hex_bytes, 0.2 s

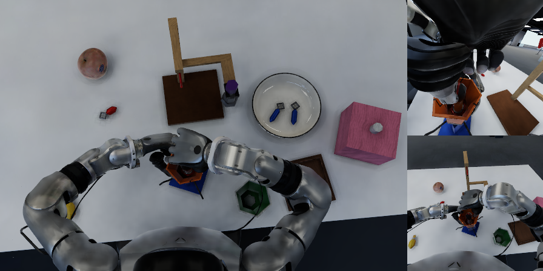R -37 783 152, 0 100 2, 95 0 -30, 42, tips -14 -69 138, -14 -124 135, 0 -77 86, 15 -79 83, 27 -83 74. L -45 867 155, 59 50 -63, 73 -1 68, 53, tips -4 64 136, -6 131 132, 6 81 79, 21 83 75, 35 84 71. Camera 956, 0 97 26, 100 0 0

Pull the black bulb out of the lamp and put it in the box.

7FF7F988B7FA80B7FF8EE800800800800800800800800800800800800800800800800800800800800800851800800800800800800800800800800800800800800800
